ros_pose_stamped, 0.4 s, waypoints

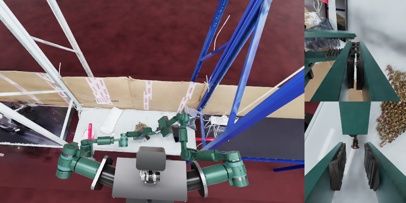R 344 -37 99, -18 51 -84, 94 33 0, 23. L 332 -3 110, 27 -73 -63, -21 59 -78, 3. Camera -93 -2 1517, 46 1 -89, 5 -100 1
right_pose: {position: {x: 0.3438, y: -0.0373, z: 0.0988}, orientation: {x: -0.555, y: -0.783, z: -0.160, w: 0.230}}
right_gripper: {position: 0.0228}
left_pose: {position: {x: 0.3317, y: -0.0034, z: 0.1097}, orientation: {x: -0.156, y: 0.889, z: -0.425, w: 0.075}}
left_gripper: {position: 0.0033}

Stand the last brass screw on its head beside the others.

right_gripper: {position: 0.0226}
left_pose: {position: {x: 0.3279, y: 0.0155, z: 0.1185}, orientation: {x: -0.158, y: 0.904, z: -0.392, w: 0.068}}
left_gripper: {position: 0.0013}
